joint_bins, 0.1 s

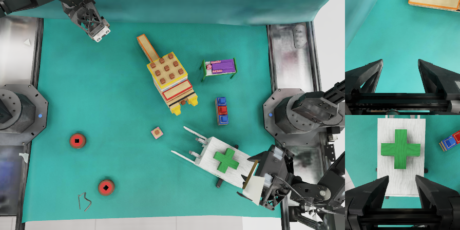R joints 60 -16 38 -31 70 98, -175 -256 176, 22 44 -87, 89 -45 0, 43. L joints 38 -4 17 1 65 -1, 233 176 197, 15 -17 -97, -78 -62 -1, 56. Camera -145 -12 826, 18 -5 -98, 0 -100 5

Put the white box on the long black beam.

128 128 128 128 128 128 165 128 128 128 128 128 128 219
